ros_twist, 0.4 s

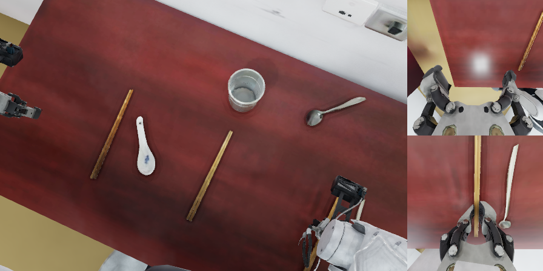R 345 -240 22, 21 -1 -98, -5 -100 0, 8. L 317 527 129, 21 0 -98, 0 -100 0, 120. Camera 217 19 1142, 19 8 -98, 39 -92 0

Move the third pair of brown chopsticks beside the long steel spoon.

right_twist: {linear: {x: 0.001, y: -0.001, z: -0.012}, angular: {x: 0.02, y: 0.00, z: 0.00}}
right_gripper: {position: 0.024}
left_twist: {linear: {x: 0.000, y: 0.000, z: 0.000}, angular: {x: 0.00, y: 0.00, z: 0.00}}
left_gripper: {position: 0.120}
